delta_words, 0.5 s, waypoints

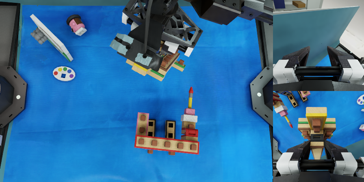R 50 493 222, -4 99 -9, -87 1 49, 31. L -13 350 446, 73 20 66, 69 -25 -68, 47. Camera 770, 1 97 23, 100 -1 0

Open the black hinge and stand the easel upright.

R left 25 down 7 near 50 ccw 6 tipleft 1 close 31 L right 0 open 1
